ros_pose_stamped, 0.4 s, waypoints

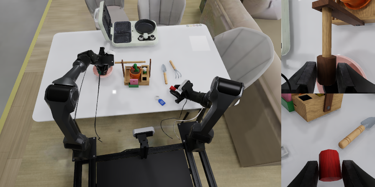R 303 -233 49, 65 60 -47, 70 -71 7, 27. L 462 157 147, 52 -31 -80, -82 7 -56, 24. Camera -188 3 885, 50 -3 -87, -7 -100 -1
right_pose: {position: {x: 0.3034, y: -0.2329, z: 0.0492}, orientation: {x: -0.786, y: -0.345, z: -0.485, w: 0.167}}
right_gripper: {position: 0.0275}
left_pose: {position: {x: 0.4618, y: 0.1569, z: 0.1468}, orientation: {x: -0.610, y: 0.726, z: -0.300, w: 0.104}}
left_gripper: {position: 0.0237}

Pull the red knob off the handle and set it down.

right_pose: {position: {x: 0.2871, y: -0.2331, z: 0.0383}, orientation: {x: -0.798, y: -0.319, z: -0.474, w: 0.191}}
right_gripper: {position: 0.0146}
left_pose: {position: {x: 0.4630, y: 0.1558, z: 0.1490}, orientation: {x: -0.615, y: 0.722, z: -0.299, w: 0.106}}
left_gripper: {position: 0.0125}
